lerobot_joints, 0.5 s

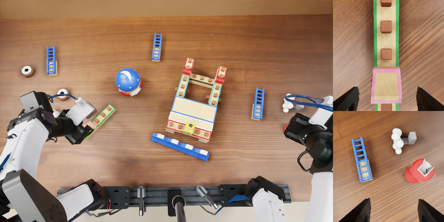R joints -30 48 47 -53 -2 -2, 201 -363 194, 51 -28 -82, -47 -88 1, 48. L joints 27 82 43 -44 18 68, 238 309 61, 25 -25 -94, -67 -74 2, 54. Camera 61 29 780, 30 -1 -95, -2 -100 0
{"right_j1.pos": -30.4, "right_j2.pos": 48.2, "right_j3.pos": 46.7, "right_j4.pos": -53.1, "right_j5.pos": -1.5, "right_j6.pos": -2.3, "right_grip.pos": 51, "left_j1.pos": 26.7, "left_j2.pos": 82.1, "left_j3.pos": 42.7, "left_j4.pos": -43.6, "left_j5.pos": 18.4, "left_j6.pos": 67.5, "left_grip.pos": 59}

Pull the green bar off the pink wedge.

{"right_j1.pos": -30.4, "right_j2.pos": 48.2, "right_j3.pos": 46.7, "right_j4.pos": -53.1, "right_j5.pos": -1.5, "right_j6.pos": -2.3, "right_grip.pos": 51, "left_j1.pos": 25.7, "left_j2.pos": 84.7, "left_j3.pos": 39.5, "left_j4.pos": -38.0, "left_j5.pos": 17.5, "left_j6.pos": 66.0, "left_grip.pos": 60}
